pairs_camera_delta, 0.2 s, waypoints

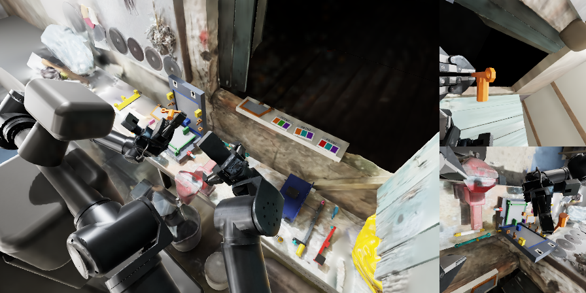R -5 40 719, -34 -17 92, 68 -72 12, 107. L -126 -98 766, 70 -47 -54, -6 71 -70, 6. Camera 824, 0 -64 -77

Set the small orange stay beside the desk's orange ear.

R: position x=+0 y=+0 z=+0 | L: position x=+12 y=+7 z=+52 rotation rx=-22.5 ry=-5.1 rz=-2.2 grip=-6
